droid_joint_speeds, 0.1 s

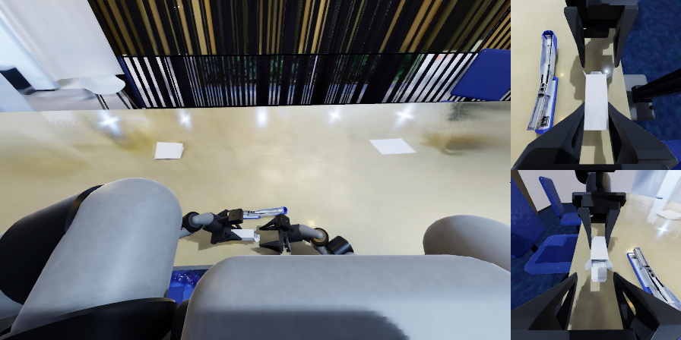R joints 27 35 -18 -113 -4 -12 -62, 317 35 66, 1 96 -28, 100 -1 0, 57. L joints -2 74 -41 -121 6 0 -42, 325 119 70, -1 -70 -71, -100 1 1, 31. Torso joints 695. Base. Camera 65 60 672, 69 0 -72, 0 -100 0

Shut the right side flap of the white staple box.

[-0.02, -0.05, -0.04, 0.00, -0.04, 0.00, 0.02, 0.36, 0.00, -0.05, -0.02, -0.03, -0.03, 0.04, 0.01, 0.78, 0.000, 0.000, 0.000, 0.00]
